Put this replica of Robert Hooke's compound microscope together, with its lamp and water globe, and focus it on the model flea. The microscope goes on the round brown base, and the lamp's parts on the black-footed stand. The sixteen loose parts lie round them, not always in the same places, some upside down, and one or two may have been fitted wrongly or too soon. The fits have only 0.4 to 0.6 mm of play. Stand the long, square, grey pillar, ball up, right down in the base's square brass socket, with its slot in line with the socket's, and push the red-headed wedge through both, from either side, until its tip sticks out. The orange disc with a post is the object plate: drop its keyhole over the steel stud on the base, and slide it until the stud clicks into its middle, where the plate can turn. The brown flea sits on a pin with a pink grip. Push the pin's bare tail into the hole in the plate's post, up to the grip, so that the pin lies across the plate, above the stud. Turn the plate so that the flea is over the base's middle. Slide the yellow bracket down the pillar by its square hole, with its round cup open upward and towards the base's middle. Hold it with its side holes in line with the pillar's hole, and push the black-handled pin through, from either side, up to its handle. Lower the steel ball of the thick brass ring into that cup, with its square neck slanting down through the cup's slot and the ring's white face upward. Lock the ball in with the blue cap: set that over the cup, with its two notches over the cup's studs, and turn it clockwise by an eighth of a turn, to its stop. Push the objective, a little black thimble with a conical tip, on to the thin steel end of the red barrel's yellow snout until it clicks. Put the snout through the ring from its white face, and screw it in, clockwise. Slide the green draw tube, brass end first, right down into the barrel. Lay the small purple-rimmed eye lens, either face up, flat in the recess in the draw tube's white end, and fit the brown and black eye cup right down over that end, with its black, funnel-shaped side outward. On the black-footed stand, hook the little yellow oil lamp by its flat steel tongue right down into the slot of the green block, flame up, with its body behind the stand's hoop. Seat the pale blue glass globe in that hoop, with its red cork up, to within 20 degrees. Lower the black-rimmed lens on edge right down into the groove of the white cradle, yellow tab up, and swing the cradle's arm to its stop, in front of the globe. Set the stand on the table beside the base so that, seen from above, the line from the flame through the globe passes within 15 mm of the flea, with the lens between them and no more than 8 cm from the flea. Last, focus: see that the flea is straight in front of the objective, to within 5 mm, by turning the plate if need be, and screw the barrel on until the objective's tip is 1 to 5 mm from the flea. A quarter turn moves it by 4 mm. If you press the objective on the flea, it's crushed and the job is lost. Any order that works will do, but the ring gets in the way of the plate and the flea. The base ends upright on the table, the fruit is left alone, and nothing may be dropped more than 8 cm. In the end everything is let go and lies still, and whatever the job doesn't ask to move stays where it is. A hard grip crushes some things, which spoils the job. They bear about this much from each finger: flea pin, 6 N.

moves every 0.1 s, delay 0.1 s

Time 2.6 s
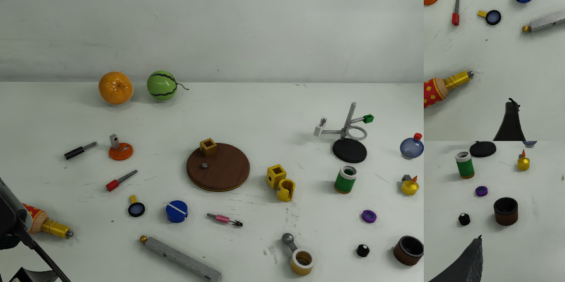C542 R588603291507540591599509489100 L456589300526579555570524433055

L527502515492522508493
L527504514492522507490
L528506514492522507493
L529509513492523506490
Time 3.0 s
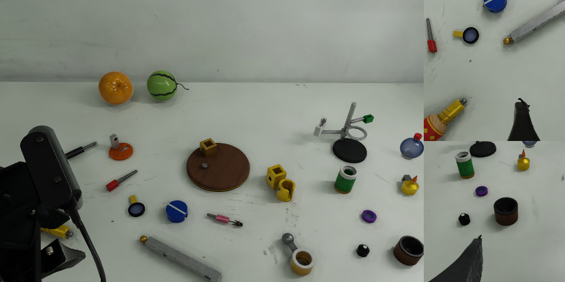C542 R588603291507540591599509489100 L464591306529586541549524416043

L529509513493523506494
L530511512493523505500
L530513511493524505500
L531515510492524504500
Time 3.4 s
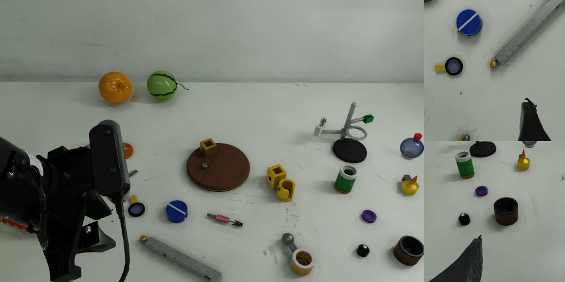C542 R588603291507540591599509489100 L473595312531592525521519404036

L531517509492524503500
L532519508492524503500
L532520506493524502500
L532522504493524501500
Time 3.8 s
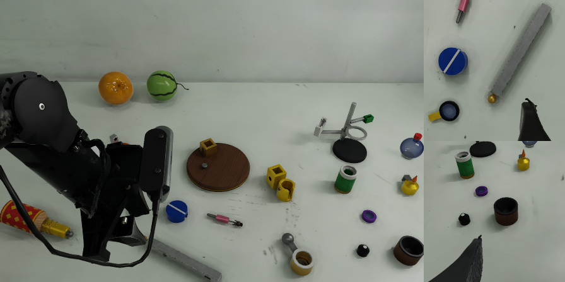C542 R588603291507540591599509489100 L482600316531594512498513401036

L531523503492524501500
L522516500494517500500
L520515498494515500500
L519514497495513499500
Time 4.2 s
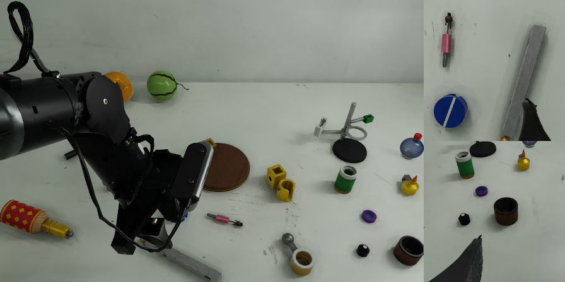C542 R588603291507540591599509489100 L490607319531595499475507403036

L519515498495513499500
L516512497495511499500
L513510496496509499500
L511508495496508499500
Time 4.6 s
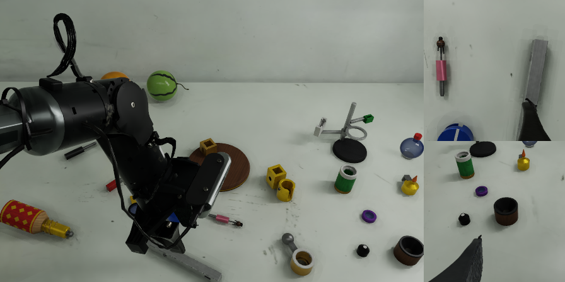C542 R588603291507540591599509489100 L495612320530595492463504407036

L510508495496507499500
L510507495496507499500
L510507495496506499500
L510506495497506499500
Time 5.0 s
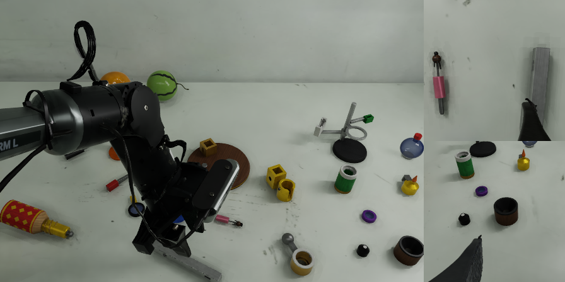C542 R588603291507540591599509489100 L497614320530595489457503410036

L509505495497505499500
L506503495497504499500
L505501495497502500500
L504500495497501500500
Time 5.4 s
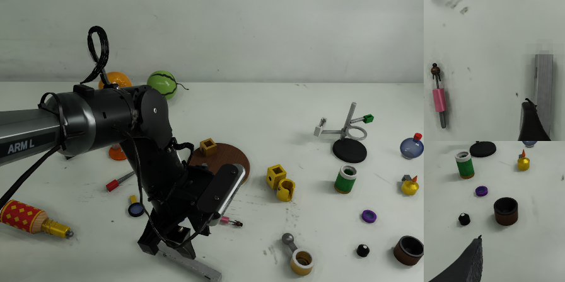C542 R588603291507540591599509489100 L498616320530595486453502412036

L503500495
L502501495
L502501495
L502500495
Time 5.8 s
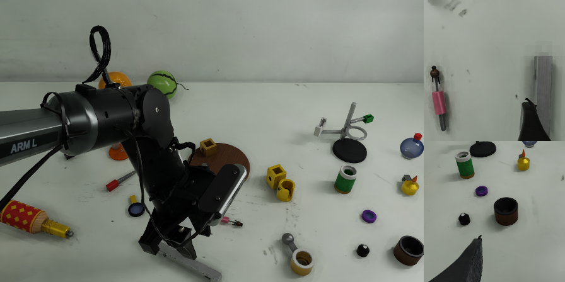C542 R588603291507540591599509489100 L498616319529595485453501412036

L502500497
L502499499
hold
hold
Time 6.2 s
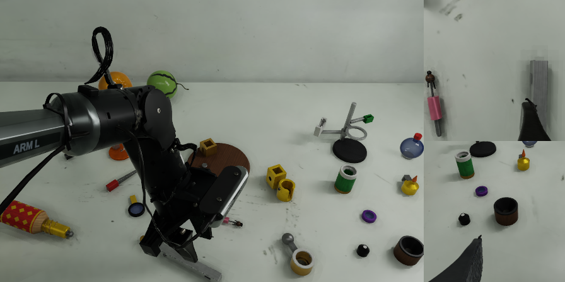C542 R588603291507540591599509489100 L499616319529594484452500412036

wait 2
L500503498
L500506497500498500500
L501511495
L502515495499497500500
L505521497
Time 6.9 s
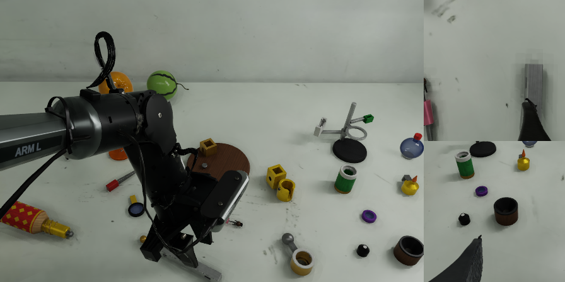C542 R588603291507540591599509489100 L499617317529594482453498412036

L506524497
L506523498
L505520499
L504517499
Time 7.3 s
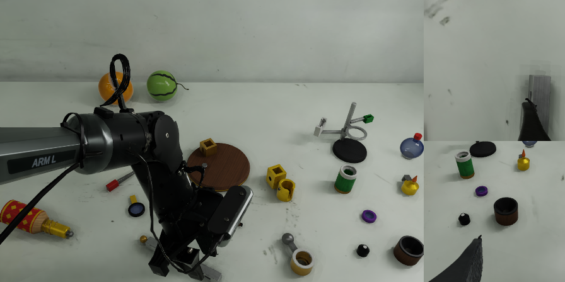C542 R588603291507540591599509489100 L501624316530594482455497411036

L503516499
L503514499
L502511500
L502510500
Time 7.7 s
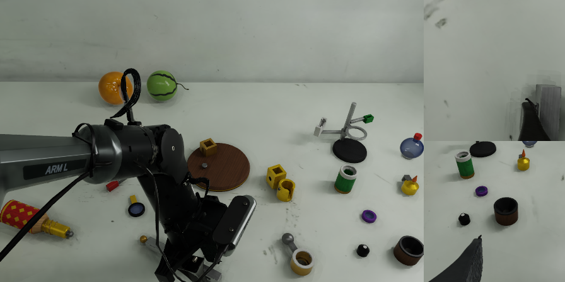C542 R588603291507540591599509489100 L503628315530594482455497411036

L502511499
L502512499
L501510499
L500507500
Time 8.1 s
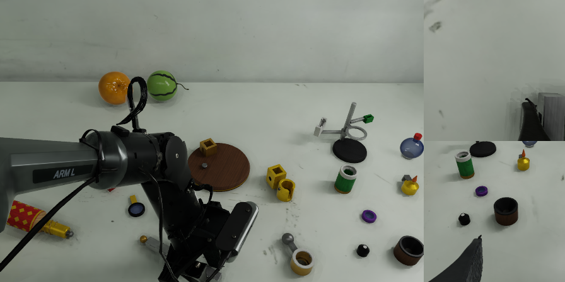C542 R588603291507540591599509489100 L503630314530594482455497411036

L499504501
L499503501
L498503500
L498503500
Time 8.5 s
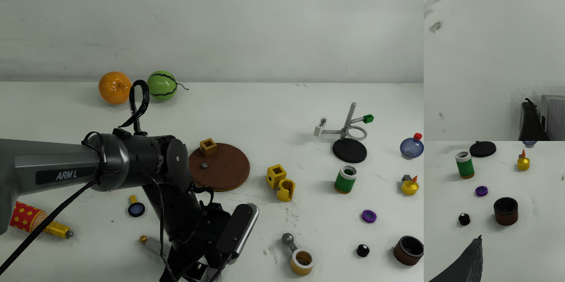C542 R588603291507540591599509489100 L503631314530594482455498411036

L499502501
hold
hold
hold
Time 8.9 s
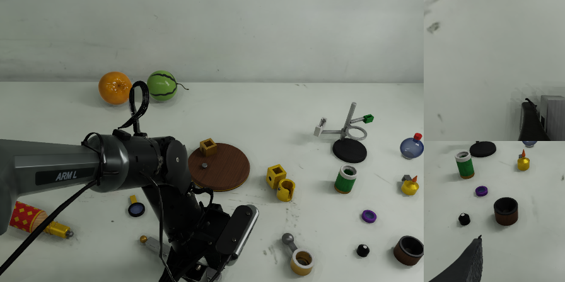C542 R588603291507540591599509489100 L504631314530594483455498411036

hold
L499501500500499501464
L499501500500499501464
L499501498499500501478
L498501496499501501487
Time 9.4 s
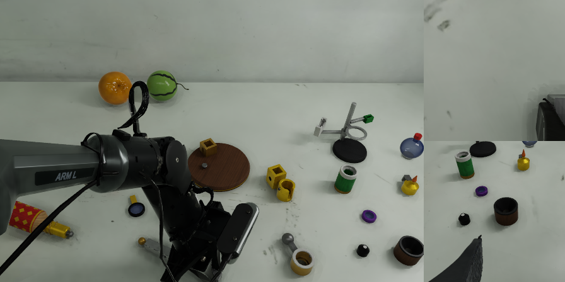C542 R588603291507540591599509489100 L504631316531594485456500410014

L498501496499501501487
L498501497499501501487
L498501497
L498501497
L499501497
L499501497
L499500497
L499500497
L499500497
L500500498
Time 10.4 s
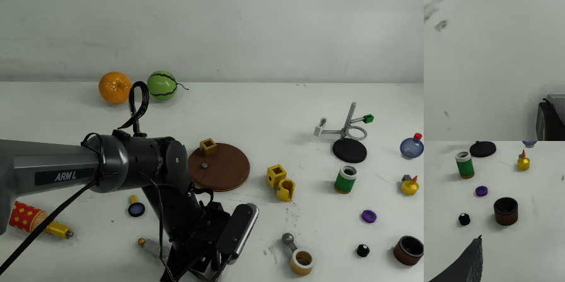C542 R588603291507540591599509489100 L504631315530594485455500410014

L500500499
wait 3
L500492501499499500490
L499484502499498500490
L501480504498494499490
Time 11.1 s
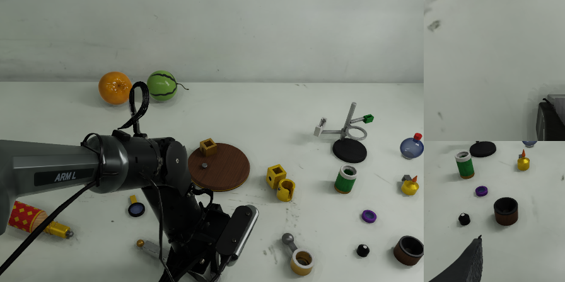C542 R588603291507540591599509489100 L503631313528594481455496411014

L504475509499489497490
L509474516500483495490
L511474520499478493490
L513476521498475492490
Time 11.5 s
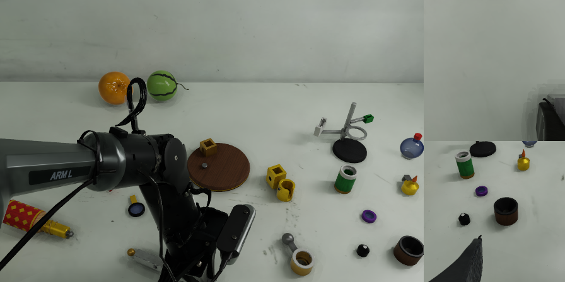C542 R588603291507540591599509489100 L502629312529593478466488407014

L513476522497474492490
L513476522497474492490
L513476522496474492490
L512475523496475491490
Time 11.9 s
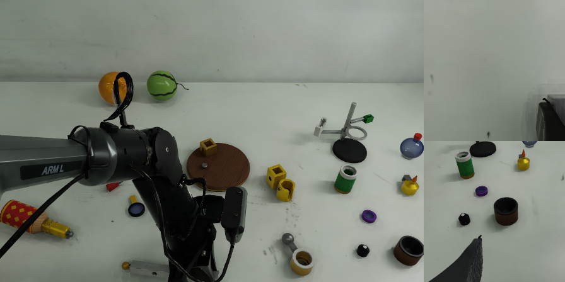C542 R588603291507540591599509489100 L503627313535591478488481403014

L512475523496475491490
L512475524496475492490
L511474524496475492490
L511474525495475492490
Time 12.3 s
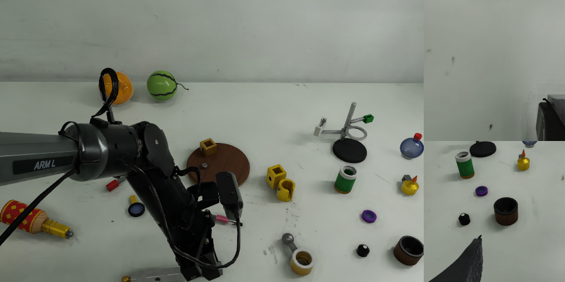C542 R588603291507540591599509489100 L504625315543588478511471405014

L510473525495474492490
L510473526495474492490
L510473526495475492490
L509473526495475491490
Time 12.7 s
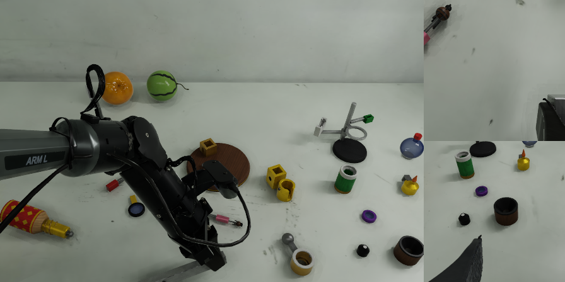C542 R588603291507540591599509489100 L506623318551584480536459416014

L509472527495475491490
R498490505501497495494 L508472528494475491490
R497479511503494490494 L507472528494475492490
R493467518505490485488 L506472528494476492490
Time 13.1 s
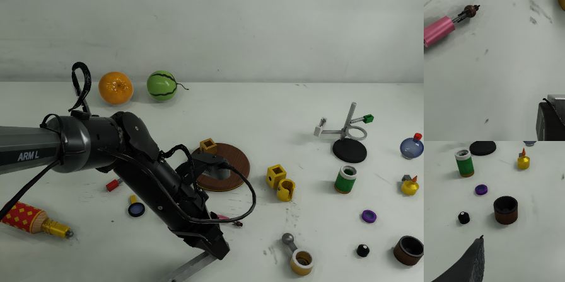C542 R588603291506541591599507490096 L507620320558580483551449431014

R491458524508488483491 L506472528494476491490
R493467519506490486500 L506474526498482492490
R490468520507489486492 L505473526498482492490
R487468523506488485492 L504472527497481492490
